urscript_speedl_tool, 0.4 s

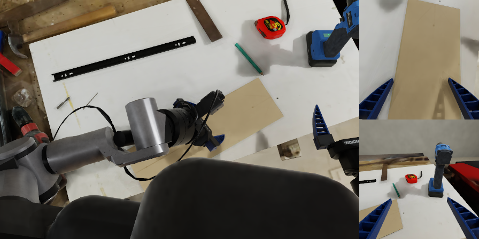R 367 659 167, -13 28 95, 99 0 14, 102. L 82 827 168, 55 81 23, 58 -17 -79, 102. Camera 868, 0 98 21, 100 0 0

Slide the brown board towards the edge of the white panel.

speedl(in_tool([0.000, 0.000, 0.000, 0.00, 0.00, 0.00]), a=5) # right
rq_move(0) # right
speedl(in_tool([-0.002, 0.026, 0.003, 0.00, 0.00, 0.00]), a=5) # left
rq_move(0) # left
